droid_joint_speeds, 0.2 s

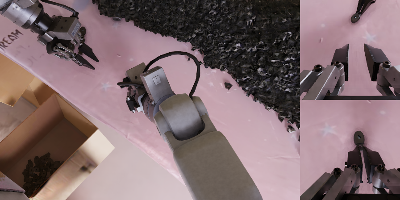R joints -13 58 -50 87 46 -29 -11, 493 91 9, 29 65 -70, 91 -41 0, 8. L joints 42 -41 -2 -84 -15 10 64, 479 198 44, 19 -72 -67, -97 -25 0, 23. Camera 88 -255 973, 37 27 -89, 58 -81 0

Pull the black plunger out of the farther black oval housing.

[-0.06, 0.03, 0.07, 0.05, 0.08, -0.10, 0.17, 0.97, 0.00, 0.00, 0.00, 0.00, 0.00, 0.00, 0.00, 0.77]
